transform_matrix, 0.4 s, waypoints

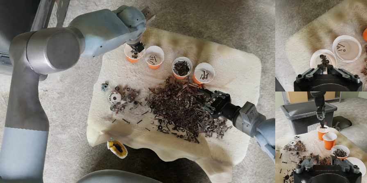R 482 -129 171, 39 75 -54, 89 -46 0, 30. L 617 126 99, 14 -1 -99, -56 -83 -7, 10. Camera 132 -10 1302, 26 7 -96, 25 -97 0
right matrix: 0.246 0.887 0.391 0.482 0.476 -0.462 0.748 -0.129 0.844 0.002 -0.536 0.171; gripper: 0.030
left matrix: 0.817 -0.561 0.137 0.617 -0.565 -0.825 -0.013 0.126 0.120 -0.067 -0.991 0.099; gripper: 0.010

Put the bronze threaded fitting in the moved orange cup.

right matrix: 0.245 0.887 0.391 0.482 0.476 -0.462 0.748 -0.129 0.844 0.003 -0.536 0.171
left matrix: 0.816 -0.562 0.134 0.615 -0.566 -0.825 -0.011 0.130 0.116 -0.066 -0.991 0.070; gripper: 0.003
